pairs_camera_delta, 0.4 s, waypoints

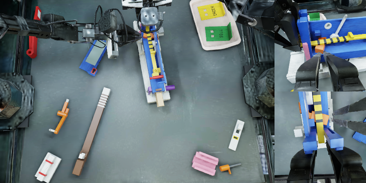R 30 -240 851, 2 45 89, -100 8 -2, 12. L 4 -185 849, 96 -3 29, 9 98 -18, 0. Camera 874, -1 -24 -97

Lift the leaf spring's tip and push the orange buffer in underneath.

R: position x=+0 y=+0 z=+0 rotation rx=+0.3 ry=-0.4 rz=+0.1 grip=-12 | L: position x=+4 y=-10 z=+0 rotation rx=+0.8 ry=+0.4 rz=+2.2
